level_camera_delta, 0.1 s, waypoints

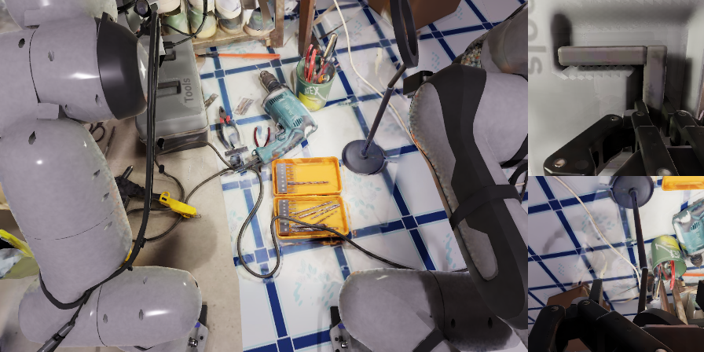R 298 503 447, 0 86 51, -100 0 1, 89. L -325 755 741, 0 100 0, -98 0 -20, 18. Camera 919, -1 87 49, 100 1 0

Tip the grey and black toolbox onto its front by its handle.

L499498497499499499482
